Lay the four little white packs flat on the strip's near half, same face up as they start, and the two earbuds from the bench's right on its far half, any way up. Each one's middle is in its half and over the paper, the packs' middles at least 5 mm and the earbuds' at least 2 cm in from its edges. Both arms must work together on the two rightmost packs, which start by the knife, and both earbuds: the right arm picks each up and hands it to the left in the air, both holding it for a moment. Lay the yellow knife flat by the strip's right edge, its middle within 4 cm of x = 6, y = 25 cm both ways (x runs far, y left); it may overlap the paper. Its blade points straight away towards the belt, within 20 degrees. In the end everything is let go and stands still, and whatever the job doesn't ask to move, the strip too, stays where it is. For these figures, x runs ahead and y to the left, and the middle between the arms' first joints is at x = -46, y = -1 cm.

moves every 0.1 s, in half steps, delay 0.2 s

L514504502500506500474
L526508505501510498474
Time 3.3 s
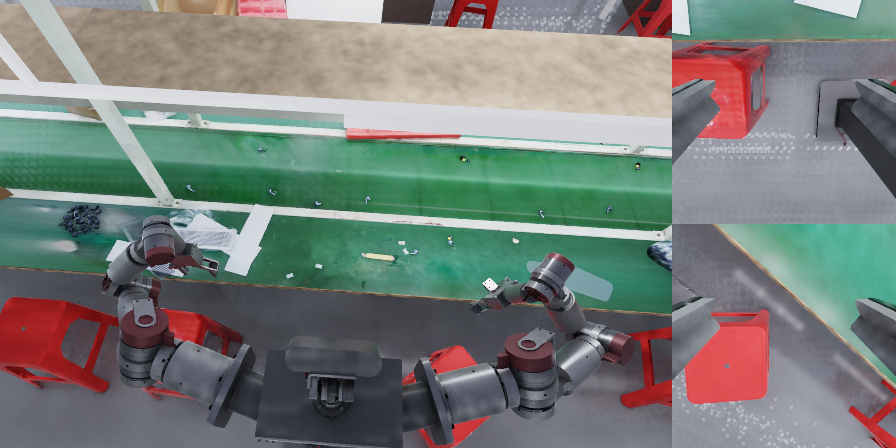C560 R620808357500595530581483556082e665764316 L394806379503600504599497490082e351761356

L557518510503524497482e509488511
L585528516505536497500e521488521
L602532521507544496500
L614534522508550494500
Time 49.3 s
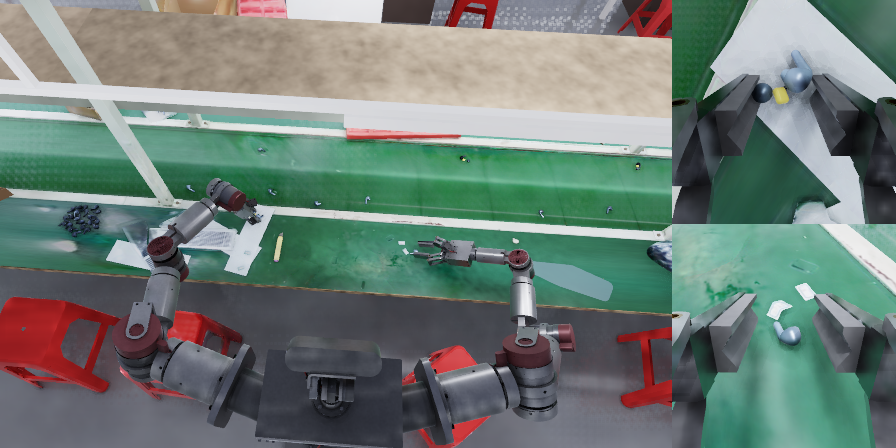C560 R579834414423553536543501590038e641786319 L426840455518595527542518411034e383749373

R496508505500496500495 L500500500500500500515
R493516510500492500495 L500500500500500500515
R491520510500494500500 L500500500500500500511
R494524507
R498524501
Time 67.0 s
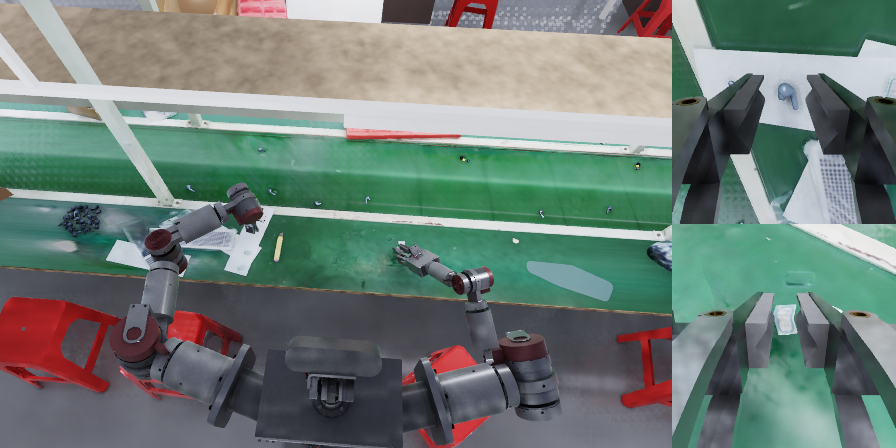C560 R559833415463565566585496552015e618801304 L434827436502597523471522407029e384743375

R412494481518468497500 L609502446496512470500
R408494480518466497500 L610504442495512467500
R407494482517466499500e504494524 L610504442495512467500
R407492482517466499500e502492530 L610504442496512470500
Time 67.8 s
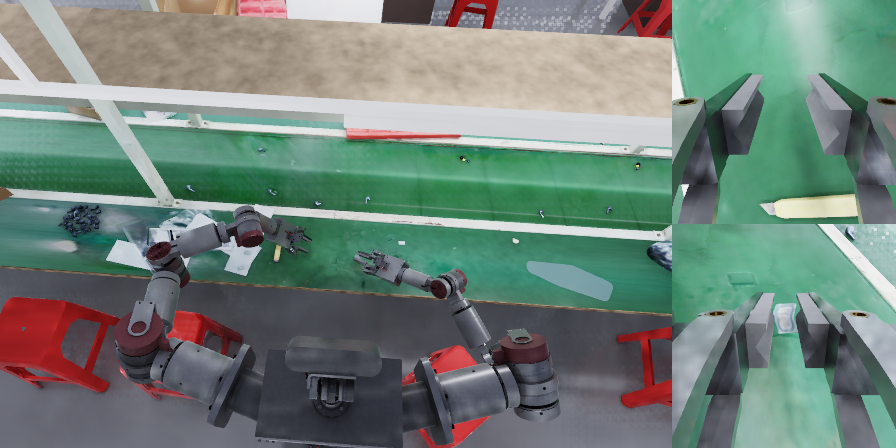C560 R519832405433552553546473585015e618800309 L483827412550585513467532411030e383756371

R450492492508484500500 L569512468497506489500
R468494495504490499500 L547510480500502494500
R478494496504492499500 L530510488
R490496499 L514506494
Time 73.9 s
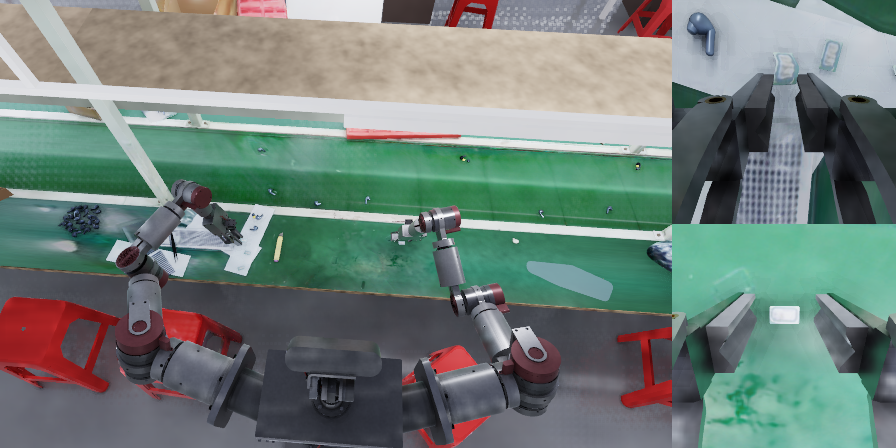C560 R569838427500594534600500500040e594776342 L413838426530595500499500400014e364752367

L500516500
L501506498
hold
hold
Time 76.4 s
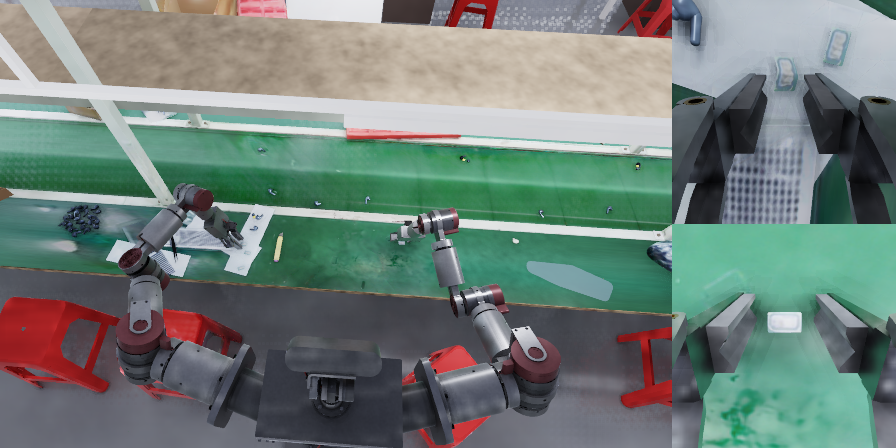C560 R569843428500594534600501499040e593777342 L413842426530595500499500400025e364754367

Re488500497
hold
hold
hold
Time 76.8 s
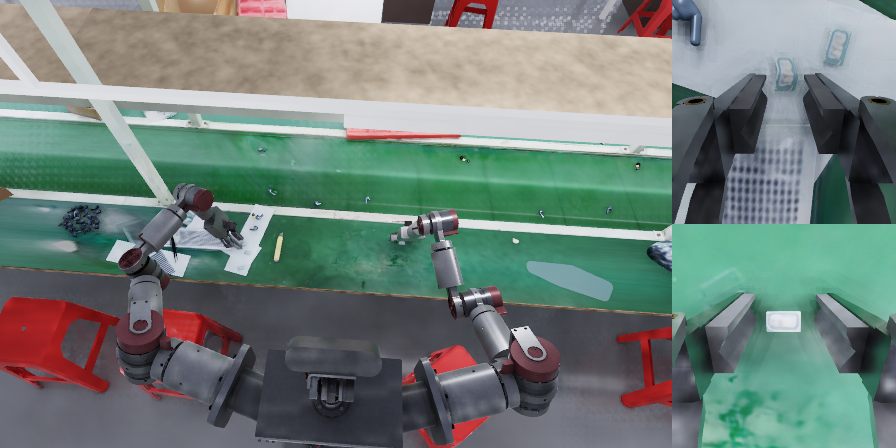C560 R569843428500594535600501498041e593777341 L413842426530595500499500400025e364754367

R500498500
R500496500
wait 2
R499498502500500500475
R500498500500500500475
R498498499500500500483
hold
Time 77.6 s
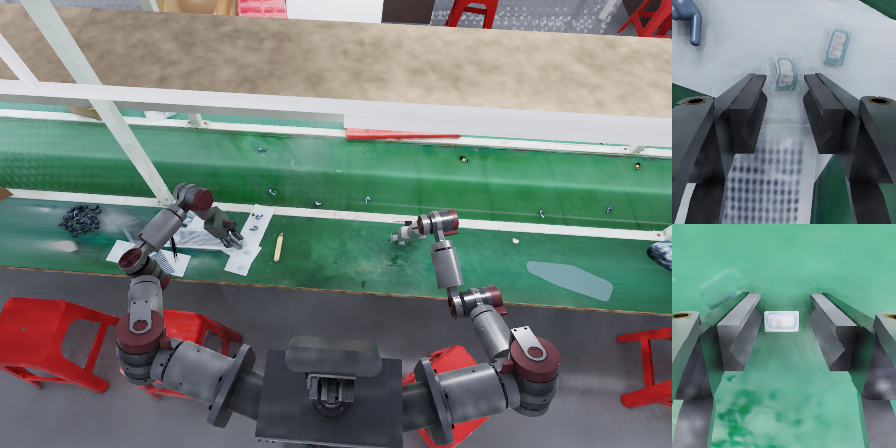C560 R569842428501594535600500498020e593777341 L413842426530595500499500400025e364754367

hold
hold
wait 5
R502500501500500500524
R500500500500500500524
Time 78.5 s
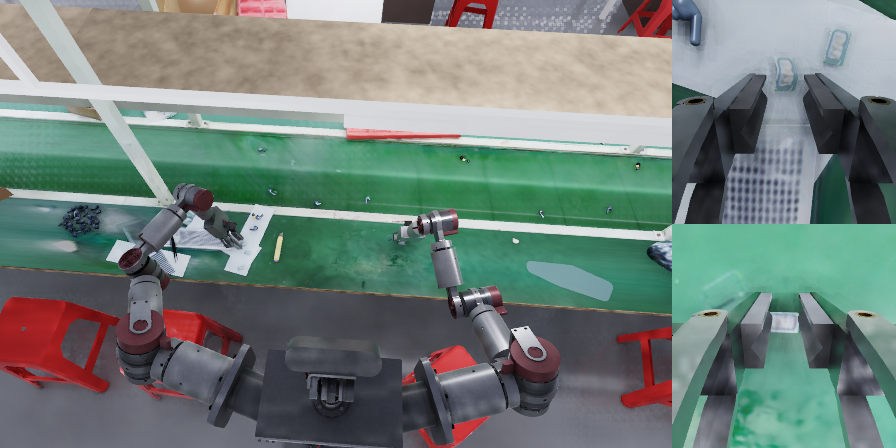C560 R569842428500594535600500498018e592777341 L413842426530595500499500400025e364754367

R500500500500500500516
hold
hold
hold
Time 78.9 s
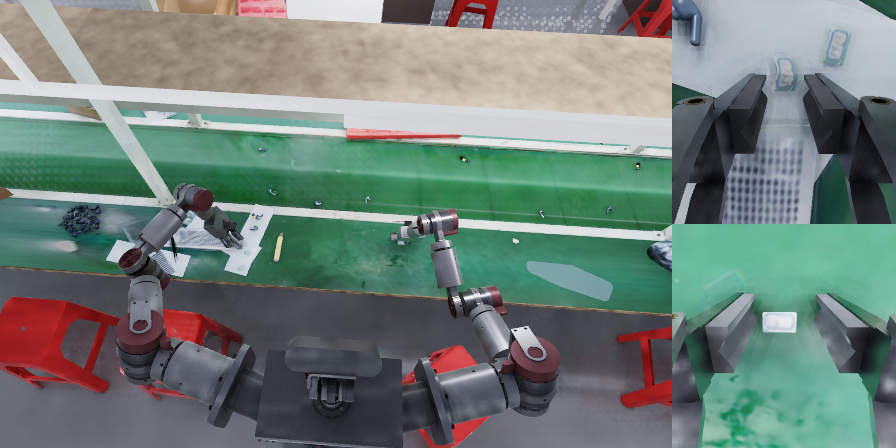C560 R569842428500594535600500498041e592777341 L413842426530595500499500400025e364754367

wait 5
R499488502
R500476500
R500474500
R499476502
R499486502
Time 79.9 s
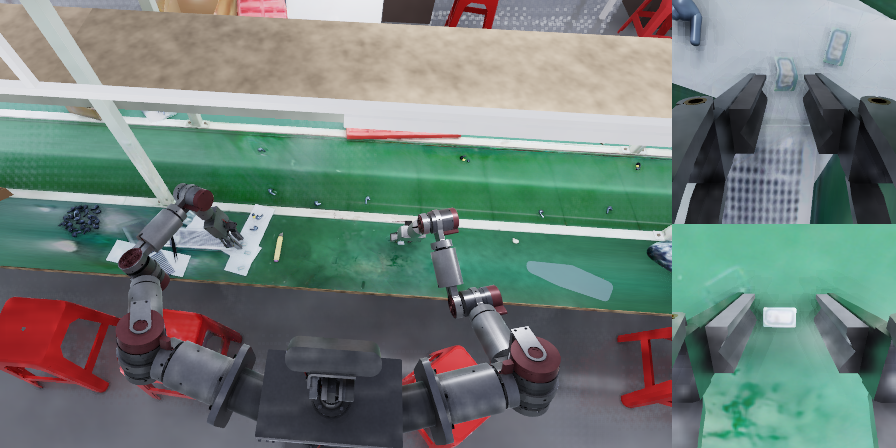C560 R569841427500594534600500498041e592776341 L413842426530595500499500400025e364754367

R499494502
hold
hold
hold
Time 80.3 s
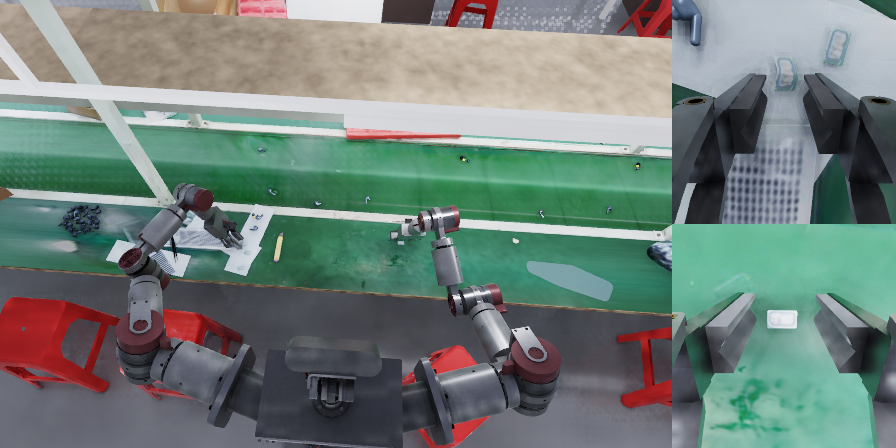C560 R568838428500594534600500498041e592775342 L413842426530595500499500400025e364754367

hold
R498508501
R497516503500504500500
R498518501
R498516499
R500510500
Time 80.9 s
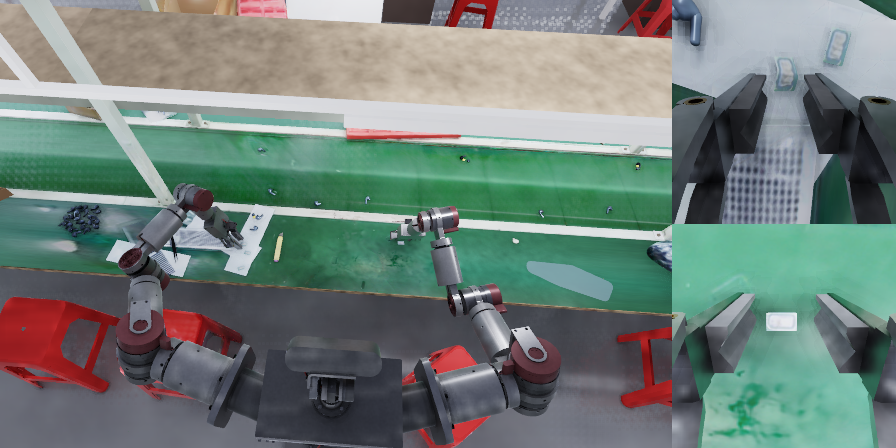C560 R568840428501594534600500497041e592775342 L413842426530595500499500400025e364754367

hold
hold
hold
R498502499
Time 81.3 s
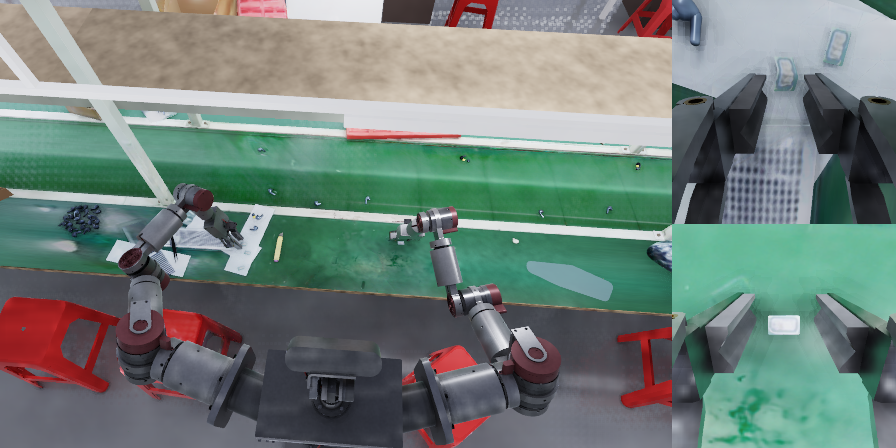C560 R568840429500594535600501497041e592775342 L413842426530595500499500400025e364754367

R498506499
R501508498
R501508498
R499506498
R498506499
R501506498
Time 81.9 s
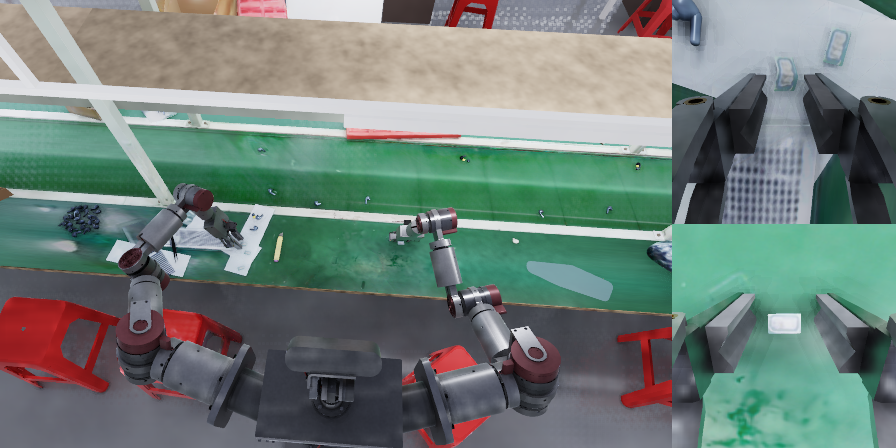C560 R568842428500594534600501497041e592776341 L413842426530595500499500400025e364754367

R501506498
R500504500
hold
hold
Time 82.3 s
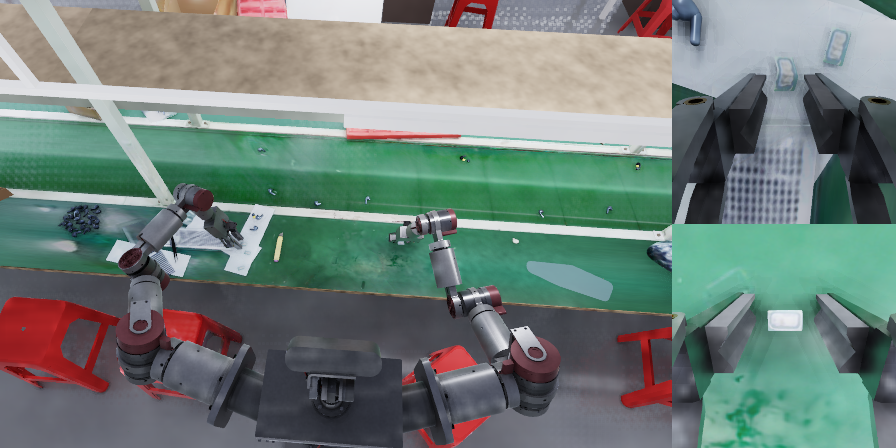C560 R568843428500594534600501497041e592776341 L413842426530595500499500400025e364754367

hold
hold
R500498500
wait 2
R500498500500500500475
R500498500500500500475
R500500500500500500483
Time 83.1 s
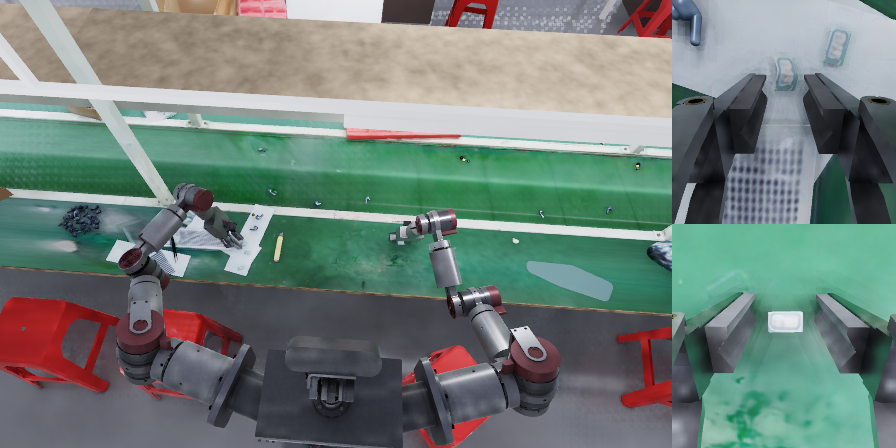C560 R568843428501594534600501497037e592776341 L413842426530595500499500400025e364754367

R499502496498498499494
R501496496500500500494
R501496498500500500494
R501500498500500500504
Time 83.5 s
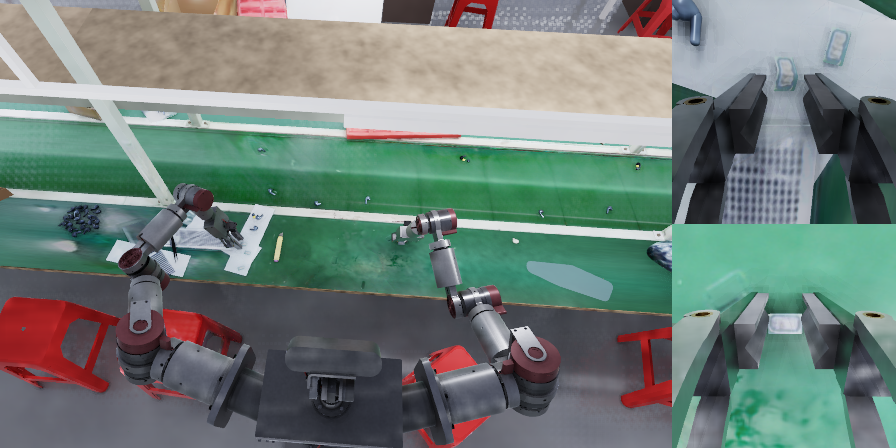C560 R568842428501594535600500497023e592776341 L413842426530595500499500400025e364754367

hold
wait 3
R500500500508500500500
R502500501515500500500
R502508494521500500500
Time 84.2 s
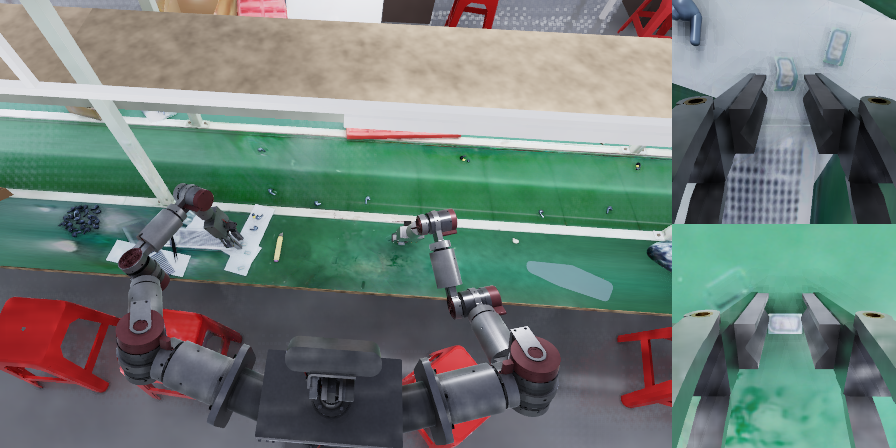C560 R568841428500593537600501497023e592779339 L413842426530595500499500400025e364754367

R502506494525500499500
R500508492523500498500
R502510492523500498500
R502508494525500499500
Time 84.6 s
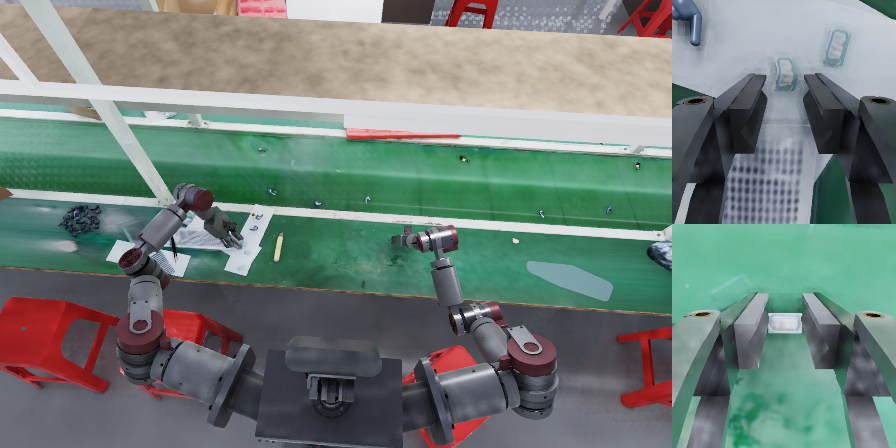C560 R568842428501585552600501497023e595789329 L413842426530595500499500400025e364754367

R502508492525500499500
R502510492519498497500
R502510492515498498500
R502496494508500500500
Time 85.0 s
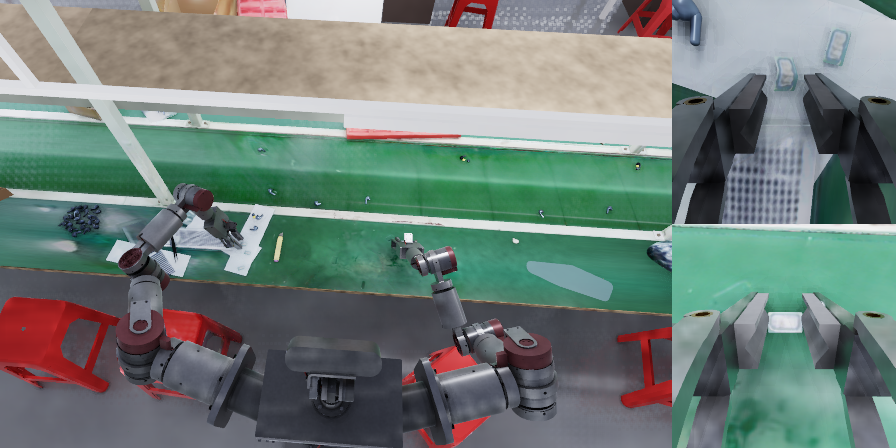C560 R568841428501574567600501497023e598796318 L413842426530595500499500400025e364754367

R500488494
R480486484500506500500
R460490472500512500500
R442494463500512500500
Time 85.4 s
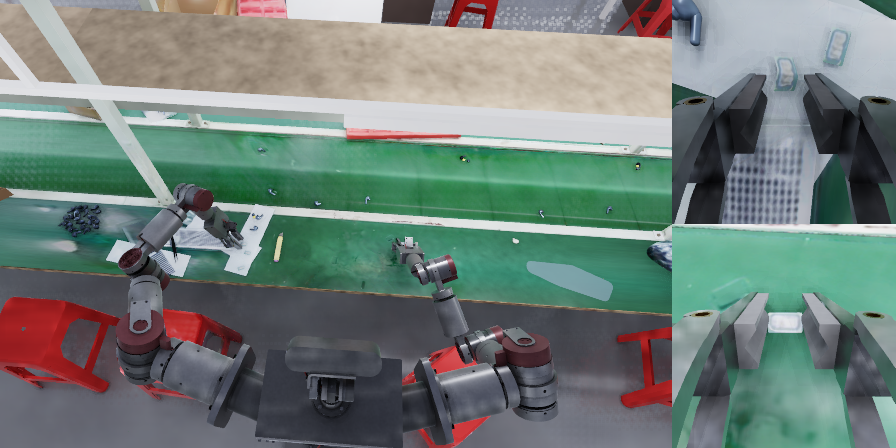C560 R568841425503572569600501495023e597798314 L413842426530595500499500400025e364754367

R441494460500512500500
R439496460500512500500
R439498460500512500500
R439498458500512500500e457486505
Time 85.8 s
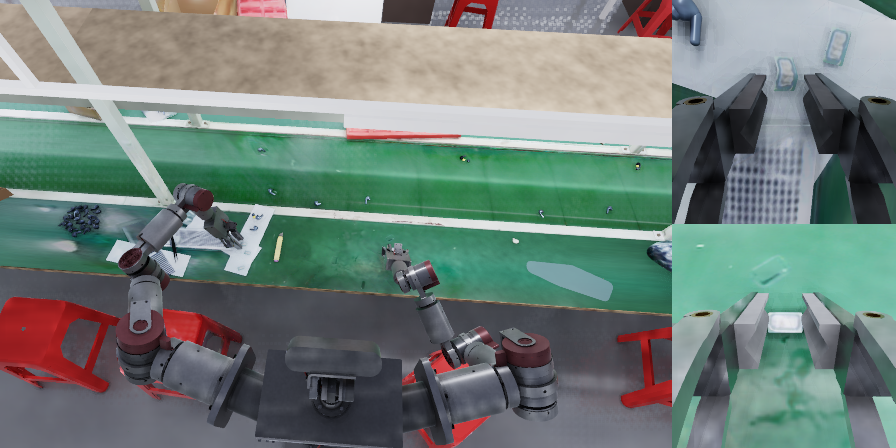C560 R557840418510572568599501484023e587797311 L413842426530595500499500400025e364754367

R439496458500512500500e461482512
R442494463501512498500
R440494462501512498500
R438494462500512500500
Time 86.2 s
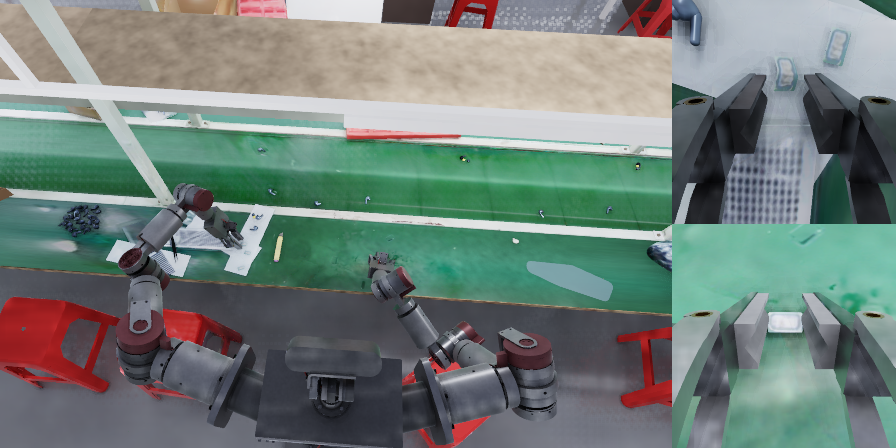C560 R545840409518572567597501474023e577794311 L413842426530595500499500400025e364754367

R442494463500512500500e459470520
R452496470500508500500e473474528
R466496482501504498500
R480504490
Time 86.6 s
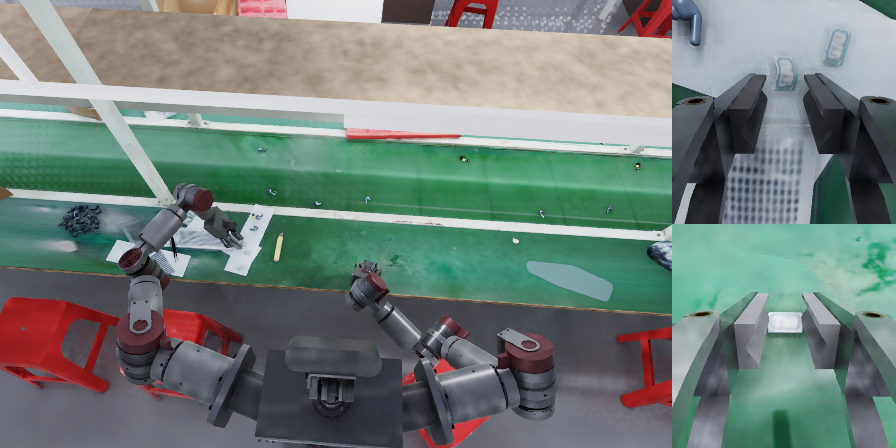C560 R534840401524572565594500466023e568789312 L413842426530595500499500400025e364754367

R489510495
R496506499500502500520e506496516
R500502500500502500519e506496516
R503496505501500498514
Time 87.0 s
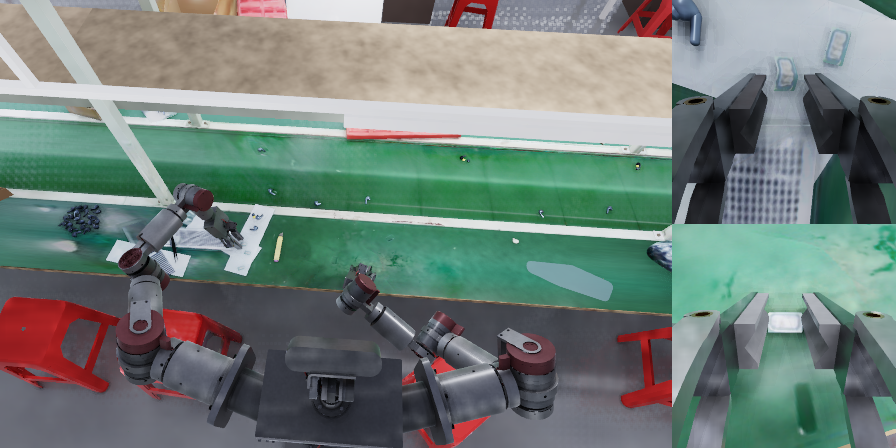C560 R531841399524573564593500464025e565787313 L413842426530595500499500400025e364754367

R500500500
hold
hold
hold
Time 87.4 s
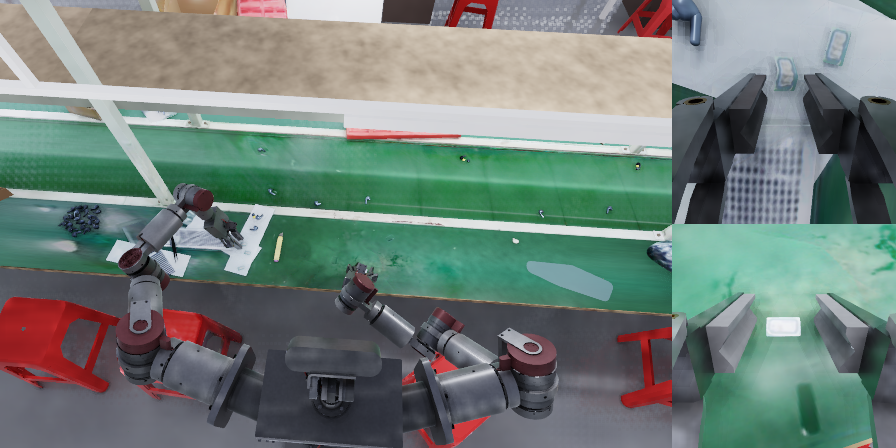C560 R531841400525573564593500464040e566787315 L413842426530595500499500400025e364754367

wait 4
R500488500500492500500
R500474500498486499500
R502480501494466498500
R500494500490448497500e596536529
R509504498488442497495e611530540
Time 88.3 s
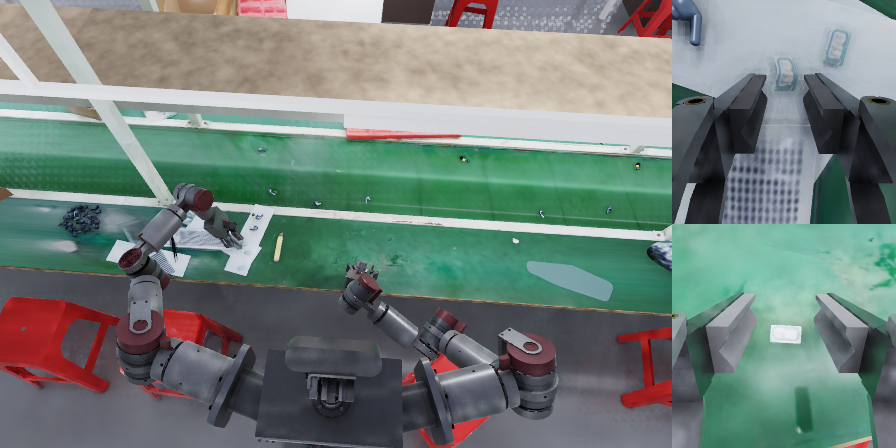C560 R530836400516573566598498479040e572789317 L413842426530595500499500400025e364754367

R512500501490438493495
R510498503489438495500
R510502501487440496500
R508498500488440497500
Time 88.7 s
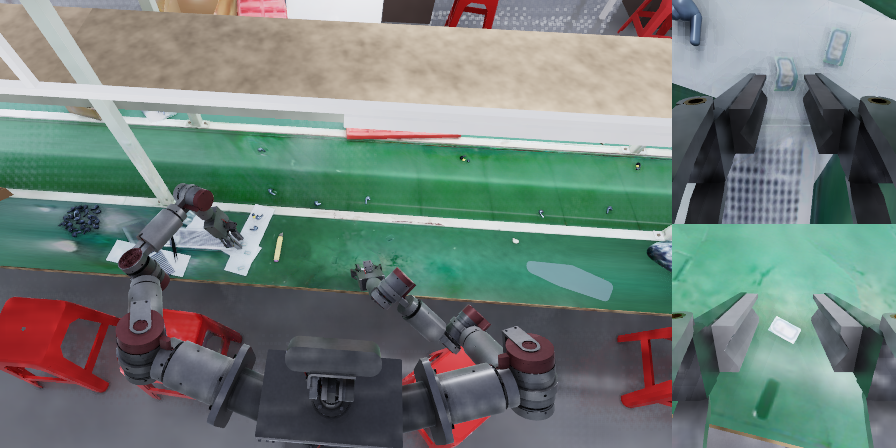C560 R529837399488579560596494527037e592793323 L413842426530595500499500400025e364754367

R508496502488440497500
R508496502488442497500
R508496502488442497500
R506496502488444497500
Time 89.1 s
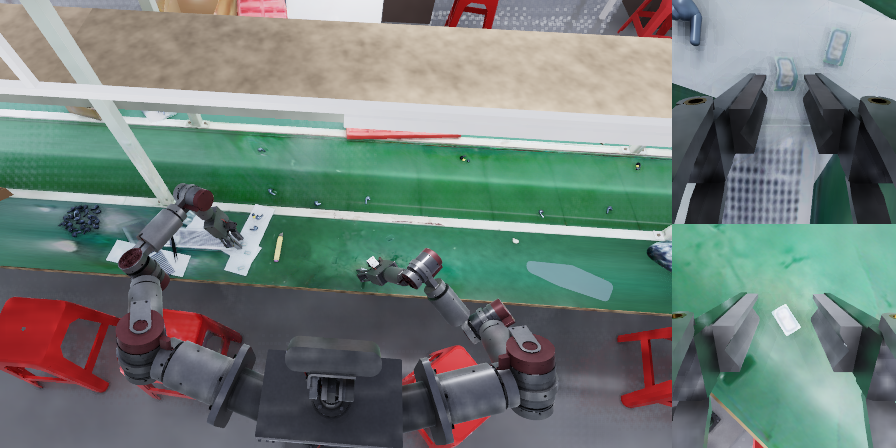C560 R529837397468584544576495565037e605791329 L413842426530595500499500400025e364754367

R503494503488446497500
R501492502490462497500
R499492502494476500500
R499496502498486499500
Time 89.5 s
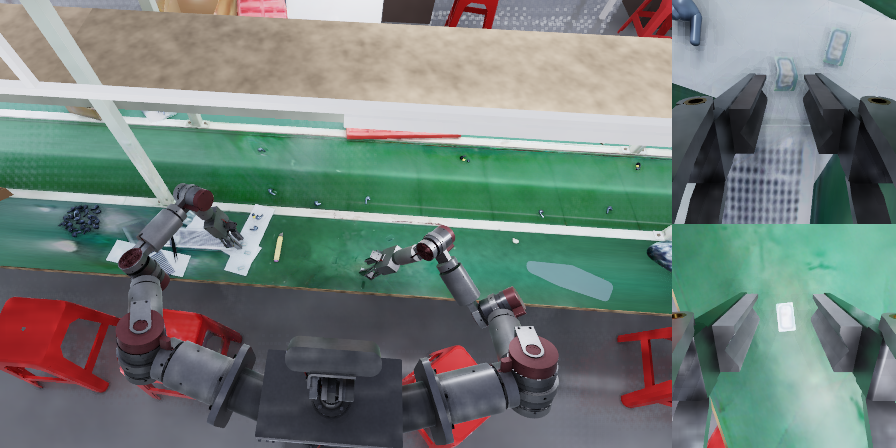C560 R530836397456588520541500591037e611783338 L413842426530595500499500400025e364754367

hold
hold
hold
hold
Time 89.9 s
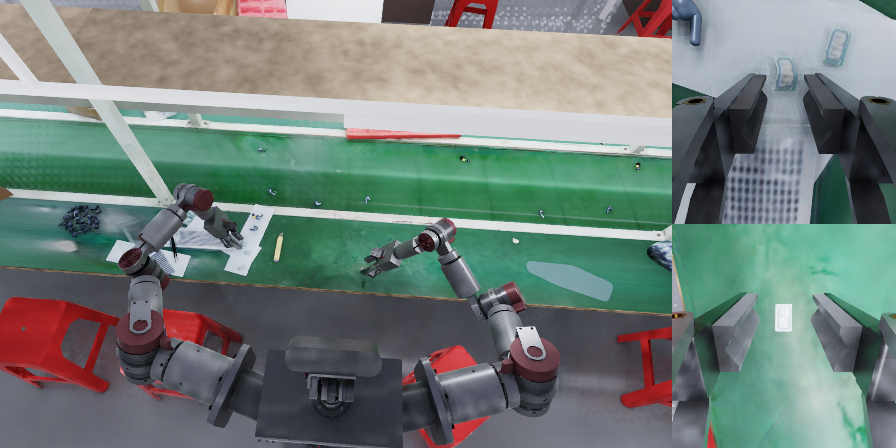C560 R530836398455588517535500594037e610781340 L413842426530595500499500400025e364754367

R498508499
R498518499
R500520500
R501520498
R501518498
R498516499e489512488
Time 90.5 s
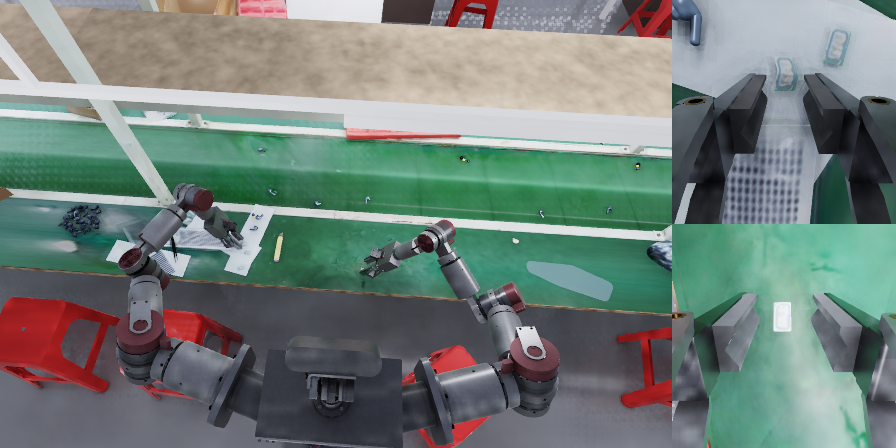C560 R530838398455588517536500593037e610782340 L413842426530595500499500400025e364754367

R500508500e488510490
R499504496
hold
hold
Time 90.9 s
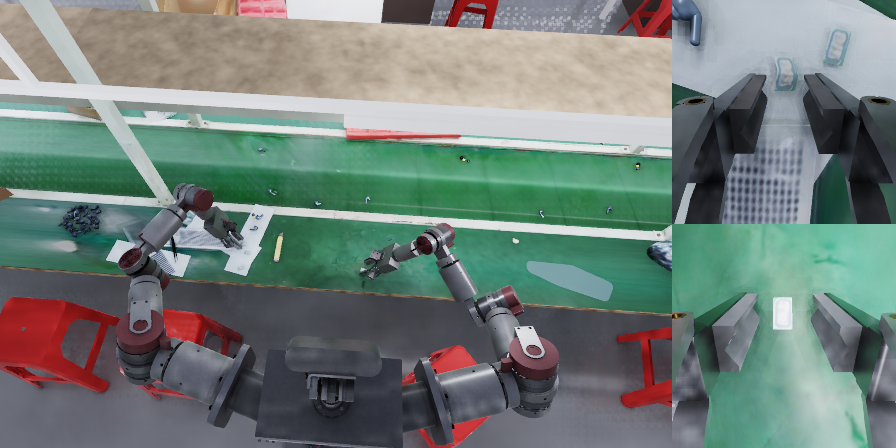C560 R530841398456588517536500593037e609783338 L413842426530595500499500400025e364754367

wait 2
R498502501
R498506501
R498508499
R498508499
hold
